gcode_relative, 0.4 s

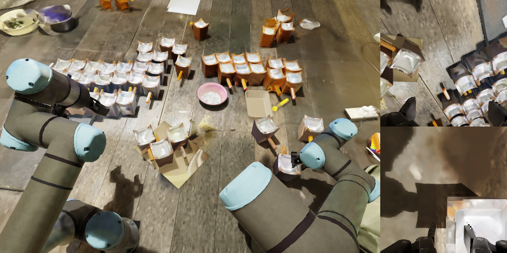R 310 -444 115, 1 5 -100, 15 99 6, 36. L 372 368 415, 49 -2 -87, 45 86 23, 87. Camera -101 21 1009, 55 2 -83, 5 -100 1

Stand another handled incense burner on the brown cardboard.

T1 G91 G1 X-0.2 Y0.0 Z-4.1 A-0.1 B-0.1 C0.0 S0.0
T2 G91 G1 X0.0 Y0.0 Z0.0 A0.0 B0.0 C0.0 S87.5
